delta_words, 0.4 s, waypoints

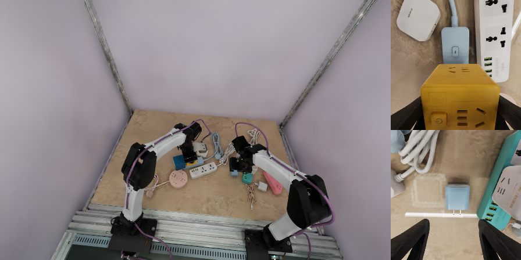R 251 780 376, 1 98 17, 100 1 -7, 56. L -4 772 439, 14 99 3, 27 -1 -96, 60. Camera 871, 2 77 64, 100 -3 0

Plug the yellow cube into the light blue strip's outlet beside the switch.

R close 1 L right 3 down 5 away 5 tipaway 1 tipright 1 close 41
